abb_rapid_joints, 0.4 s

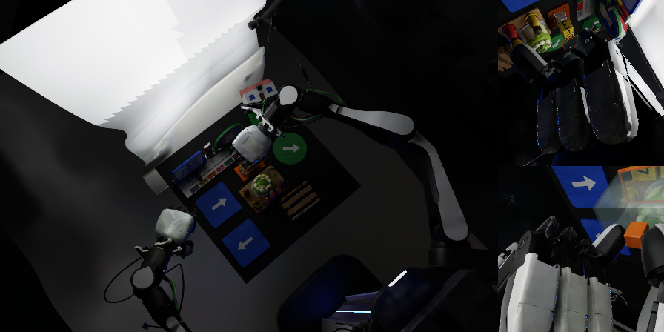R joints -3 -90 110 -115 69 16, 502 -31 145, -39 5 -92, -6 -100 -3, 13, tips 41 91 66, 43 52 70, 23 74 5, 38 72 -9, 49 71 -26. L joints 11 -47 91 102 -59 -30, 440 271 160, -48 -39 -78, 63 -78 1, 18, tips 34 -95 73, 35 -49 74, 17 -76 7, 31 -76 -4, 42 -79 -24. Camera 215 248 1392, 21 -19 -96, -68 -74 0
T_ROB_R: MoveAbsJ [-2.6,-90.0,110.2,-114.8,69.4,16.0], vmax, fine, tool0;
T_ROB_R: g_MoveTo 12.8;
T_ROB_R: Set_thumb [40.5,90.8,65.5];
T_ROB_R: Set_index [42.9,51.9,70.4];
T_ROB_R: Set_middle [23.1,74.3,4.5];
T_ROB_R: Set_ring [38.1,71.8,-9.5];
T_ROB_R: Set_little [49.4,70.5,-26.0];
T_ROB_L: MoveAbsJ [11.1,-46.6,91.2,102.1,-58.9,-29.5], vmax, fine, tool0;
T_ROB_L: g_MoveTo 18.2;
T_ROB_L: Set_thumb [34.2,-94.9,73.0];
T_ROB_L: Set_index [34.5,-49.0,74.2];
T_ROB_L: Set_middle [17.2,-76.4,7.4];
T_ROB_L: Set_ring [31.0,-75.6,-3.7];
T_ROB_L: Set_little [42.3,-79.5,-24.2];

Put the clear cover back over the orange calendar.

T_ROB_R: MoveAbsJ [-3.4,-94.2,115.9,-115.0,70.0,16.9], vmax, fine, tool0;
T_ROB_R: g_MoveTo 0.0;
T_ROB_R: Set_thumb [40.5,90.7,65.5];
T_ROB_L: g_MoveTo 21.3;
T_ROB_L: Set_thumb [34.2,-94.6,72.9];
T_ROB_L: Set_index [34.5,-49.8,73.9];
T_ROB_L: Set_middle [17.1,-76.4,7.4];
